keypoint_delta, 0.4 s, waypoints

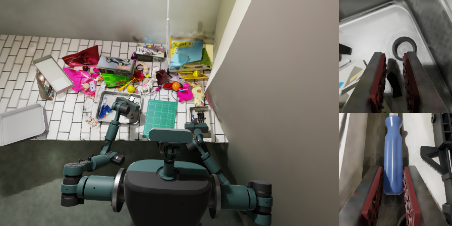R 193 1303 403, -2 77 64, 100 0 4, 13. L -247 1285 540, 24 87 43, 88 0 -48, 11. Camera 1324, 1 94 34, 100 -1 0

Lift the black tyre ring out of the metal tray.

R500500500513500500487500500 L506513515499501499499501499
